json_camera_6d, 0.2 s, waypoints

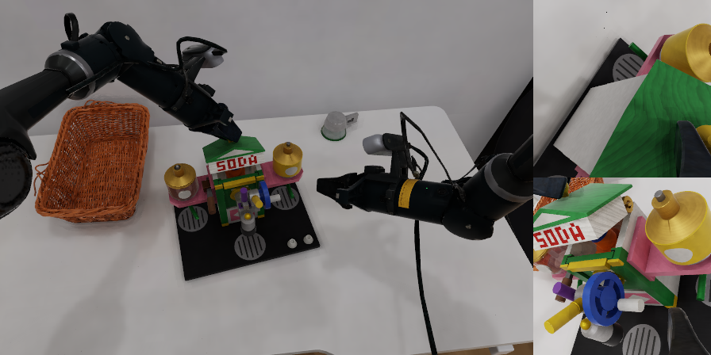R 105 13 643, -73 -12 67, 68 -7 73, 20. L -64 -78 658, 61 39 70, 68 21 -71, 17. Camera 695, 0 -60 -80
{"right": {"position": [0.105, 0.013, 0.643], "rotation": [0.043, -0.990, -0.133, 0.683, -0.068, 0.727], "gripper": 0.020}, "left": {"position": [-0.064, -0.078, 0.658], "rotation": [0.421, -0.897, 0.132, 0.675, 0.213, -0.706], "gripper": 0.017}}

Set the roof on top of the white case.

{"right": {"position": [0.105, 0.013, 0.643], "rotation": [0.042, -0.990, -0.132, 0.683, -0.068, 0.727], "gripper": 0.020}, "left": {"position": [-0.062, -0.071, 0.657], "rotation": [0.432, -0.901, 0.041, 0.695, 0.303, -0.652], "gripper": 0.000}}
